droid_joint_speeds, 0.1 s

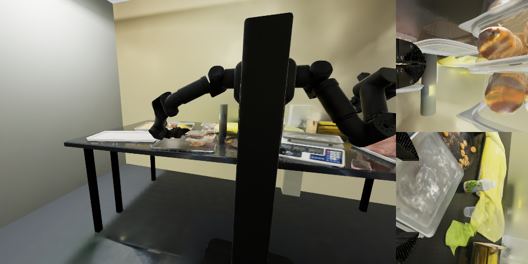R joints 26 -24 -73 -151 -9 74 86, 269 -440 287, 75 33 -57, 38 -92 -3, 105. L joints 28 59 12 -61 127 45 -46, 374 549 89, 94 -33 -7, 6 -2 100, 0. Camera -950 10 391, 93 32 -21, 32 -95 1

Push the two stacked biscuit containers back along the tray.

[0.00, 0.00, 0.00, 0.00, 0.00, 0.00, 0.00, 0.00, 0.58, -0.26, 0.37, -0.28, 0.06, -0.28, -0.01, 1.00]
